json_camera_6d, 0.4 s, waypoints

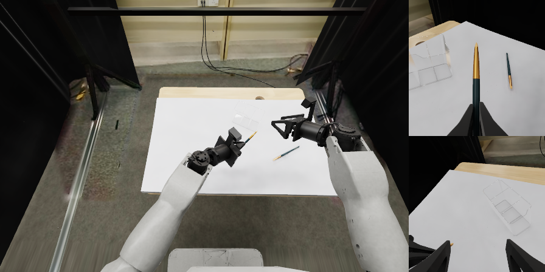R 270 -52 728, -64 -32 70, 77 -26 59, 57. L 144 32 772, 78 -27 56, 57 68 -46, 6. Camera 819, 0 -51 -86
{"right": {"position": [0.270, -0.052, 0.728], "rotation": [0.007, -0.911, -0.412, 0.766, -0.260, 0.588], "gripper": 0.057}, "left": {"position": [0.144, 0.032, 0.772], "rotation": [0.262, -0.681, -0.684, 0.567, 0.682, -0.462], "gripper": 0.006}}

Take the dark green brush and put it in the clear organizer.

{"right": {"position": [0.207, -0.056, 0.708], "rotation": [0.062, -0.909, -0.412, 0.437, -0.347, 0.830], "gripper": 0.040}, "left": {"position": [0.112, -0.029, 0.749], "rotation": [0.048, -0.539, -0.841, 0.437, 0.768, -0.467], "gripper": 0.000}}
